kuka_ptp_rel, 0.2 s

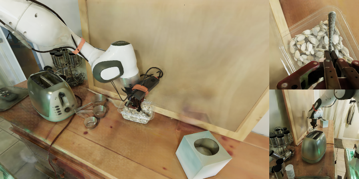R joints 3 27 -38 -112 15 146 -116, 556 -389 73, 14 -25 -96, -95 24 -20, 6. Camera 95 -571 544, 74 34 -58, 46 -89 6

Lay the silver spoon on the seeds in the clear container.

PTP_REL {A1 0.10, A2 0.09, A3 -0.20, A4 0.06, A5 0.23, A6 -0.07, A7 -0.24}
GRIP(0.0)
